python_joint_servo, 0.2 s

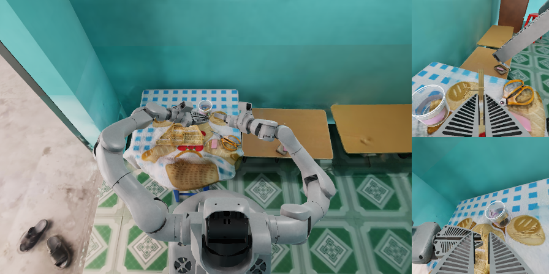R joints -14 -44 -29 -115 122 -41 -47, 614 13 428, 60 61 -53, 29 -77 -57, 25. L joints -63 46 146 -83 -88 -9 -39, 632 78 365, 29 -76 -58, -94 -35 -1, 8. Camera -154 41 1502, 51 3 -86, 2 -100 -2
right.servo_j([-0.242, -0.775, -0.513, -2.010, 2.128, -0.713, -0.826])
right.gripper.move(0.025)
left.servo_j([-1.098, 0.797, 2.551, -1.440, -1.544, -0.161, -0.676])
left.gripper.move(0.008)

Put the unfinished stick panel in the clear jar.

right.servo_j([-0.225, -0.742, -0.548, -1.968, 2.083, -0.710, -0.803])
right.gripper.move(0.026)
left.gripper.move(0.003)
